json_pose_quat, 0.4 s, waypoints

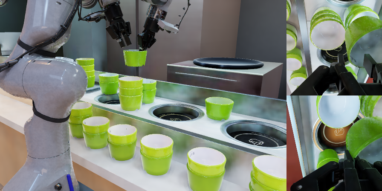R 606 -191 238, -17 34 -93, -99 -4 16, 6. L 500 -184 285, 16 -33 -93, 99 4 15, 40. Camera -308 -920 345, 76 60 -27, 62 -79 0
{"right": {"position": [0.606, -0.191, 0.238], "rotation": [0.063, -0.700, 0.688, 0.180], "gripper": 0.006}, "left": {"position": [0.500, -0.184, 0.285], "rotation": [0.177, 0.690, 0.699, -0.064], "gripper": 0.040}}

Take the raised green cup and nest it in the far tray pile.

{"right": {"rotation": [0.063, -0.699, 0.690, 0.180], "gripper": 0.000}, "left": {"position": [0.505, -0.198, 0.239], "rotation": [0.168, 0.691, 0.700, -0.062]}}
